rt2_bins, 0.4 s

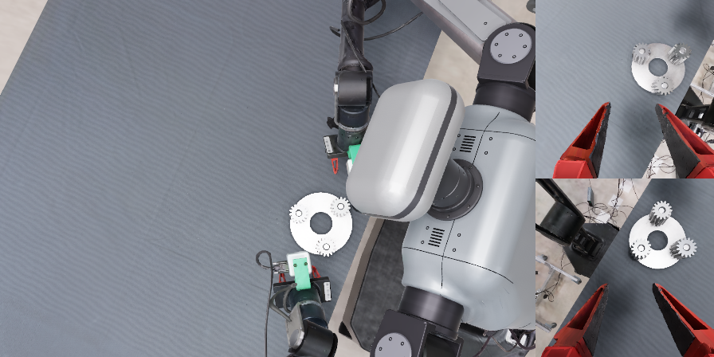R 170 -76 95, -23 41 -88, 87 50 0, 55. L 191 177 101, 27 -48 -84, -87 -49 0, 55. Camera 237 226 1376, 6 -16 -98, -93 -37 0

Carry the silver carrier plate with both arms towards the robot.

1 128 128 128 128 128 128 88 128 128 128 128 128 128 87
